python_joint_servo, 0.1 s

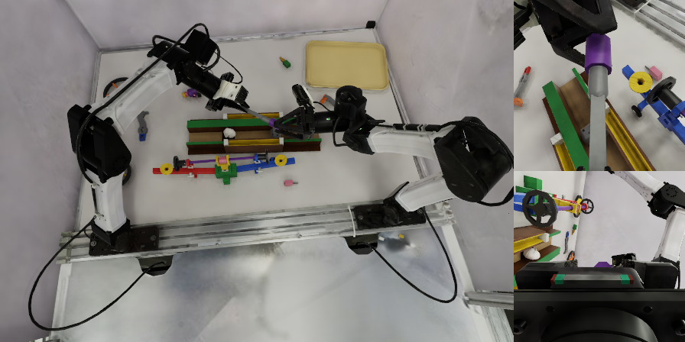R joints 34 84 34 38 -51 67, 234 -82 208, 7 99 -14, -22 15 96, 53. L joints -38 121 114 -62 51 85, 293 9 220, -30 -75 -59, -79 54 -28, 10. Camera -145 5 885, 36 -2 -93, -9 -100 -2
right.servo_j([0.601, 1.470, 0.596, 0.660, -0.887, 1.168])
right.gripper.move(0.053)
left.servo_j([-0.661, 2.120, 1.990, -1.087, 0.898, 1.480])
left.gripper.move(0.010)

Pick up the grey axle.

right.servo_j([0.618, 1.486, 0.605, 0.706, -0.854, 1.177])
right.gripper.move(0.054)
left.gripper.move(0.000)
